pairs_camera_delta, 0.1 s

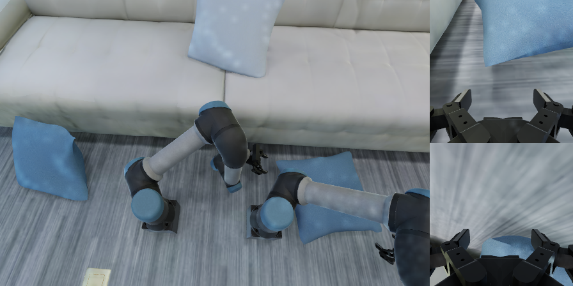R 822 472 1044, -15 -28 95, -89 45 -1, 85. L 291 123 1227, 82 36 45, -13 88 -46, 85. Camera 1214, 0 -46 -89

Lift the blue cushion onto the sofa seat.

R: position x=-3 y=+4 z=+6 rotation rx=+0.8 ry=+0.1 rz=+1.2 | L: position x=+3 y=+2 z=+2 rotation rx=-0.1 ry=+0.0 rz=+0.2
